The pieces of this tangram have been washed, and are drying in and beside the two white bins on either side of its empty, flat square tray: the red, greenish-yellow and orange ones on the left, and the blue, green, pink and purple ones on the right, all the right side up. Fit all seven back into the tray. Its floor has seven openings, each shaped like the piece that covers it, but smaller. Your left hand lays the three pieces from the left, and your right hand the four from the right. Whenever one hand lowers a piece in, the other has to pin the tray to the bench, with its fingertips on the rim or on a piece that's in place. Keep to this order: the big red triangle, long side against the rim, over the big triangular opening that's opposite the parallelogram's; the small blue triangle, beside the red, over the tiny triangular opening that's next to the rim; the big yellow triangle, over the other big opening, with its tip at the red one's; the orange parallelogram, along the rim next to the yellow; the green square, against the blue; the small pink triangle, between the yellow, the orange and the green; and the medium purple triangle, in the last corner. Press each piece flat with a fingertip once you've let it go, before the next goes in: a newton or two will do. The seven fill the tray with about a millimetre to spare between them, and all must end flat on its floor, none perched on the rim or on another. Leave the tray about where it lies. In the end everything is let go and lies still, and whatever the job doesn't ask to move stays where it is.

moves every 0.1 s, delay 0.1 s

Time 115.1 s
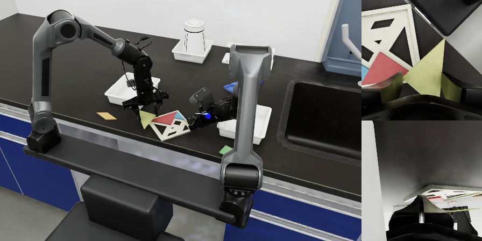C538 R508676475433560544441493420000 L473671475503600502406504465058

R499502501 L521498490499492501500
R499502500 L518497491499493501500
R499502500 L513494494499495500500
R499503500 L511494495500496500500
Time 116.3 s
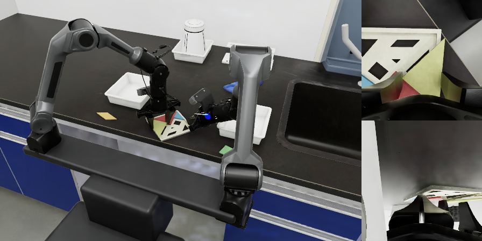C538 R508676475432559544442494419000 L482677471498600500412498453058

R502505498 L503489498
R502505498 L503490499
R502505499 L502491500
R502505499 L502493501
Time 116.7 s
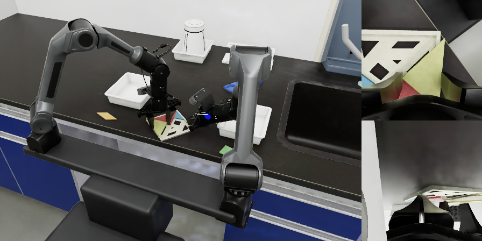C538 R508676475432559544442494419000 L483676470498600500412498453058

R502505499 L501496500
R502505498
R502505498
R502505498
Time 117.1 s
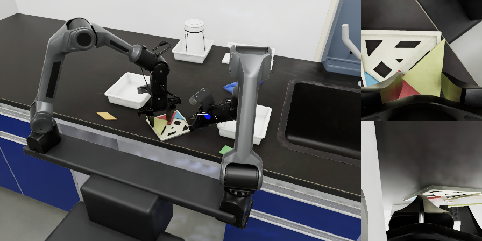C538 R508676476432559544442494419000 L483674470499600500412499452058

R502505499
R502505498 L501504500500499499500
R502505498 L502507500
R502505498 L502508500
R502505498 L503510499
R502505499 L503512499
R502505499 L504513499499500499500
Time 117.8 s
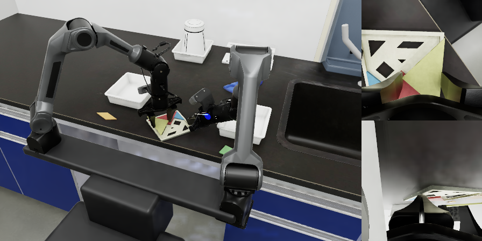C538 R508676476432559544442494419000 L484675470500600501412500452058

R502505499 L505511499
R502505498 L505509499
R502505498 L503509499
R502505498 L503508499
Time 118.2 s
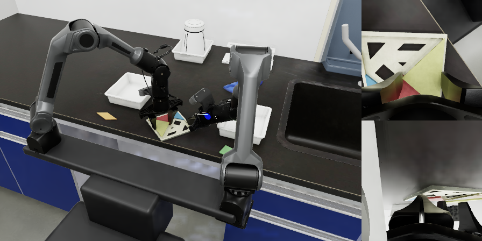C538 R508676476432558544442494419000 L485677470500600500412500452058

R502505498 L503507499
R502505499 L503506499
R502505498 L502505499
R502505498 L502505499
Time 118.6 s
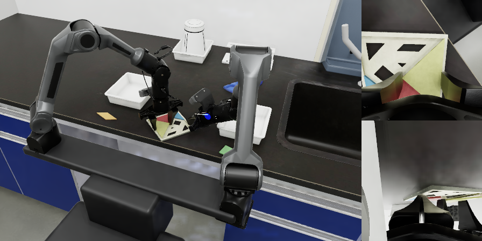C538 R508676476432558544442494419000 L485677470500600500412500452058

R502505498 L502505499
R502505498 L502504499
R502505498 L501503500
R502505498
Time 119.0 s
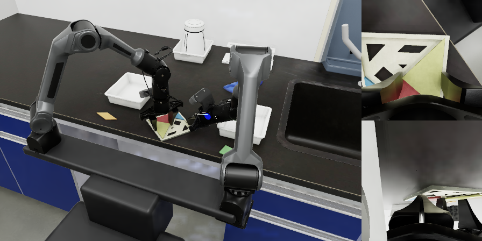C538 R508676476432558544442494419000 L485678470501600500413501451058

R502505499
R502505498
R502505498 L500501500500500500514
R502505499 L500501500500500500505
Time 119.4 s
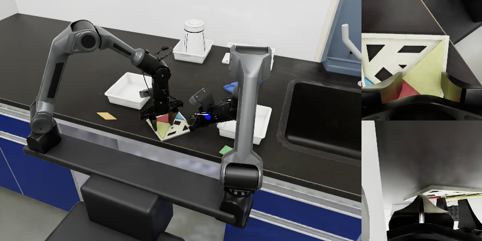C538 R508676476432558544442494419000 L485678470501600500412501452060

R502505498 L499502499
R502505498 L497502499
R502505498 L498502499
R502505498 L498502499
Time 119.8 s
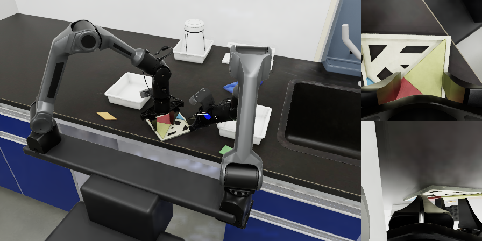C538 R508676476432558544442494419000 L486678470501600500412501452064

R502505498 L498501499
R502505498 L498499500
R502505498 L498496499
R502505499 L498494499
R502505498 L498492500
R502505498 L498492500
R502505498 L498493499
R502505498 L499493500
R502505499 L499493500
R502505498 L499493500
R502505498 L499493500
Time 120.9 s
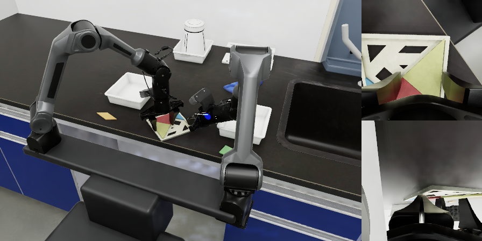C538 R508676476432558544442494419000 L485678470501600500412501452063

R502505498 L500493500
R502505498 L501493501
R502505498 L501495501
R502505498 L502497501
